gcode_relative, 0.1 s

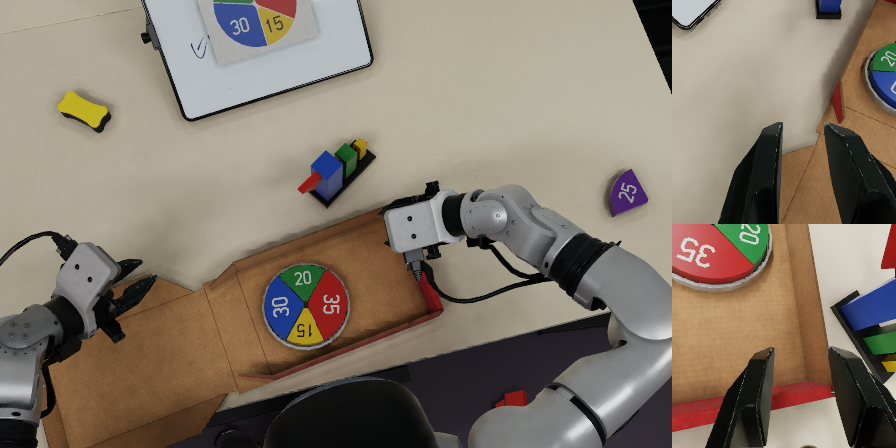R 304 -128 79, 28 64 -72, 94 -3 34, 32. L 318 178 120, 42 -70 -58, -85 -53 2, 23. Camera 63 10 929, 29 -8 -95, -27 -96 0

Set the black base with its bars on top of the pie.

T1 G91 G1 X4.3 Y1.6 Z-1.1 A3.1 B1.7 C-5.9 S32.2
T2 G91 G1 X0.5 Y-0.6 Z0.4 A-0.1 B0.0 C-0.3 S23.5
